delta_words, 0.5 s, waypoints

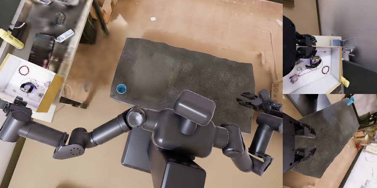R 701 1142 162, -33 83 45, 81 0 59, 34. L -718 932 99, -63 73 27, 38 -1 92, 4. Camera 1403, 0 99 16, 100 0 0

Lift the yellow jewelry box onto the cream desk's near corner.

R right 0 open 1 L left 35 down 51 near 57 tipnear 1 ccw 8 close 4
